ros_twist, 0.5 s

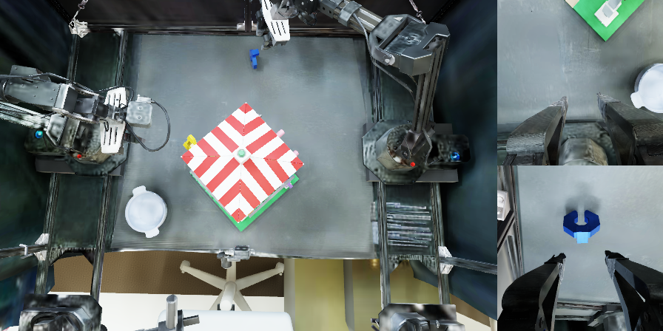R 315 -45 126, -7 24 -97, -96 -27 0, 39. L -9 258 216, -1 -34 -94, -100 0 1, 31. Camera -218 -22 935, 18 1 -98, 3 -100 0

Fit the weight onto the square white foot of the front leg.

right_twist: {linear: {x: -0.002, y: 0.018, z: -0.081}, angular: {x: 0.01, y: 0.01, z: 0.01}}
right_gripper: {position: 0.040}
left_twist: {linear: {x: 0.000, y: 0.000, z: 0.000}, angular: {x: 0.00, y: 0.00, z: 0.00}}
left_gripper: {position: 0.032}
